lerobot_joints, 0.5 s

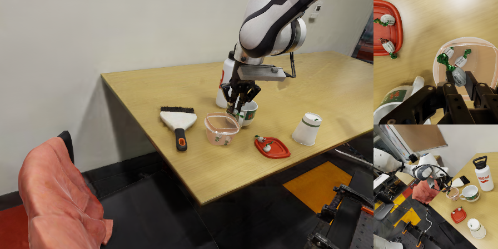R joints -13 30 -3 -115 0 146 20, 579 -164 138, 0 -1 -100, 60 80 0, 20. Camera 261 540 534, 49 -68 -54, -75 -64 12
{"j1.pos": -13.2, "j2.pos": 29.6, "j3.pos": -2.9, "j4.pos": -115.5, "j5.pos": 0.1, "j6.pos": 145.8, "j7.pos": 19.9, "grip.pos": 23}

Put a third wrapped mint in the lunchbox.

{"j1.pos": -13.8, "j2.pos": 43.5, "j3.pos": -0.7, "j4.pos": -106.2, "j5.pos": -0.5, "j6.pos": 150.1, "j7.pos": 14.5, "grip.pos": 0}
